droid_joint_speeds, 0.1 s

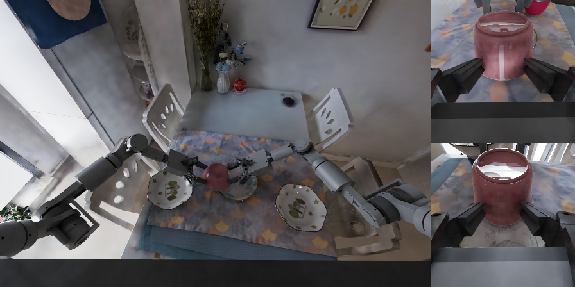R joints 128 -81 -99 -45 73 72 -88, 569 -61 76, -1 78 -63, 100 1 0, 60. L joints 55 92 -72 -61 -60 63 66, 568 55 80, 1 -77 -64, -100 -2 0, 66. Torso joints 26. Base. Camera 106 -3 847, 65 1 -76, 1 -100 -1

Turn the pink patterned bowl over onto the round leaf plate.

[-0.02, 0.00, 0.00, -0.03, -0.01, 0.00, 0.01, 0.26, 0.00, 0.00, 0.00, 0.00, 0.00, 0.00, 0.00, 0.15, 0.000, 0.000, 0.000, 0.03]
